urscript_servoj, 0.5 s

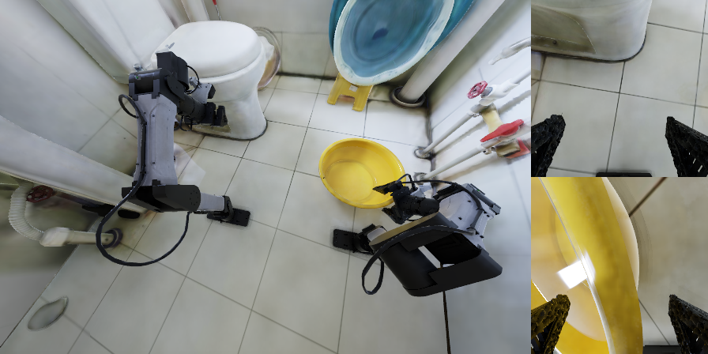R joints -48 66 39 -66 -33 -1, 167 -330 87, 38 39 -84, -64 -54 -55, 94. L joints 13 77 100 -84 7 10, 279 327 311, 48 -1 -87, 2 -100 2, 94. Camera -92 -2 709, 40 20 -89, 22 -97 -12
servoj([-0.8456, 1.1495, 0.6888, -1.1589, -0.5772, -0.0185]) # right
rq_move(0) # right
servoj([0.2246, 1.3516, 1.7422, -1.4615, 0.1235, 0.1664]) # left
rq_move(0) # left

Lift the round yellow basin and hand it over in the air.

servoj([-0.8362, 1.1489, 0.6886, -1.1252, -0.5728, -0.0069]) # right
